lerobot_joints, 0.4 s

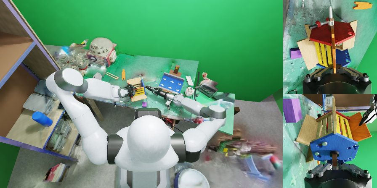R joints -8 46 -66 72 -35 21 38, 564 -40 95, 47 88 0, 1 0 100, 12. L joints -71 -65 130 -120 101 -1 15, 497 44 180, 54 -45 -71, 83 17 53, 6. Camera -128 30 1247, 48 -2 -88, -2 -100 1
{"right_j1.pos": -7.7, "right_j2.pos": 45.5, "right_j3.pos": -66.4, "right_j4.pos": 71.9, "right_j5.pos": -35.5, "right_j6.pos": 21.2, "right_j7.pos": 38.1, "right_grip.pos": 13, "left_j1.pos": -70.8, "left_j2.pos": -65.1, "left_j3.pos": 129.8, "left_j4.pos": -120.1, "left_j5.pos": 101.3, "left_j6.pos": -0.6, "left_j7.pos": 15.0, "left_grip.pos": 7}

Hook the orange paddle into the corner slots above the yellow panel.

{"right_j1.pos": -7.7, "right_j2.pos": 45.5, "right_j3.pos": -66.4, "right_j4.pos": 71.9, "right_j5.pos": -35.5, "right_j6.pos": 21.2, "right_j7.pos": 38.1, "right_grip.pos": 0, "left_j1.pos": -70.4, "left_j2.pos": -65.4, "left_j3.pos": 129.1, "left_j4.pos": -119.5, "left_j5.pos": 100.6, "left_j6.pos": -0.7, "left_j7.pos": 14.6, "left_grip.pos": 0}
